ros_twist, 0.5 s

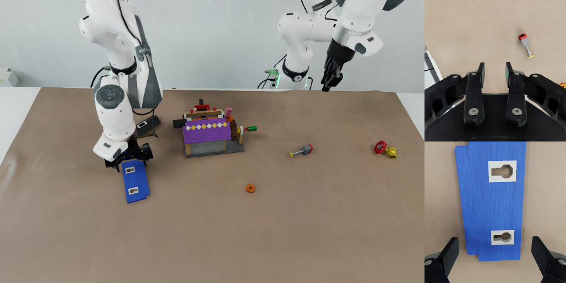R 565 -279 27, 0 -3 -100, 26 -96 3, 88. L 385 368 253, 0 0 -100, 98 -18 0, 33. Camera 1073 -34 853, -60 3 -80, 2 100 3

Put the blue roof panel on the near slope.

right_twist: {linear: {x: 0.000, y: 0.000, z: 0.001}, angular: {x: 0.00, y: 0.01, z: 0.01}}
right_gripper: {position: 0.087}
left_twist: {linear: {x: 0.000, y: 0.000, z: 0.000}, angular: {x: 0.00, y: 0.00, z: 0.00}}
left_gripper: {position: 0.033}
